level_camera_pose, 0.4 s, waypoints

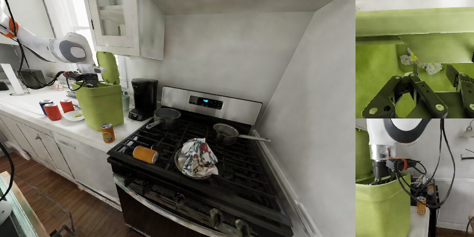R -508 256 684, 4 100 7, -86 0 50, 54. Camera 438, 5 44 90, 99 -10 0
R373564421504600507414500550054

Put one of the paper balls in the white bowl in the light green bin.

R365534419505599509412500547054
